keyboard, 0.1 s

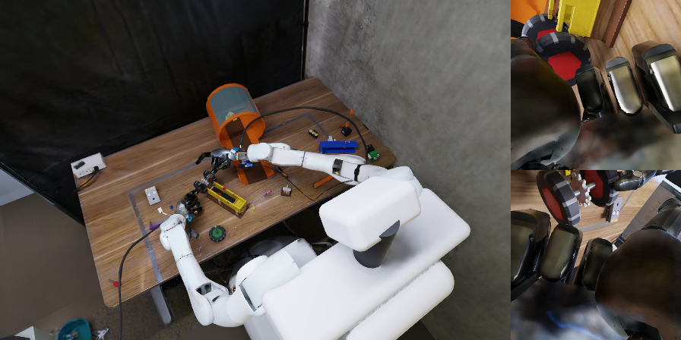R -219 1099 716, -78 27 -57, 50 -29 -82, 94, tips 23 -106 246, 22 -222 245, 32 -137 143, 51 -142 133, 63 -143 118. L -243 1183 678, 69 6 72, -33 91 24, 69, tips -49 128 237, -52 211 237, -17 148 143, 1 156 132, 19 160 122. Camera 1249, 0 83 55, 100 0 0

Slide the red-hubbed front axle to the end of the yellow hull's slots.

L> d2 s2 x43
